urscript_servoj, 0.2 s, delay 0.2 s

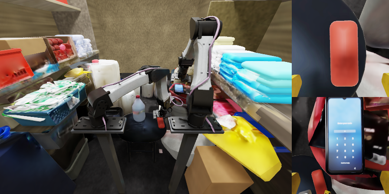R joints -7 122 71 -10 2 5, 470 -267 751, 48 -10 -87, -22 -97 -1, 94. L joints -50 170 95 0 -20 -50, 339 -120 494, 42 3 -91, 5 -100 -1, 94. Camera -320 2 1114, 85 1 -53, 1 -100 0
servoj([-0.1212, 2.1255, 1.2338, -0.1707, 0.0415, 0.0894]) # right
rq_move(0) # right
servoj([-0.8728, 2.9642, 1.6631, -0.0061, -0.3430, -0.8784]) # left
rq_move(1) # left

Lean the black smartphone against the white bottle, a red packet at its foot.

servoj([-0.1509, 2.2954, 1.3079, -0.0646, 0.0069, 0.0855]) # right
servoj([-0.8575, 3.1454, 1.8790, -0.0435, -0.3355, -0.8621]) # left
rq_move(0) # left
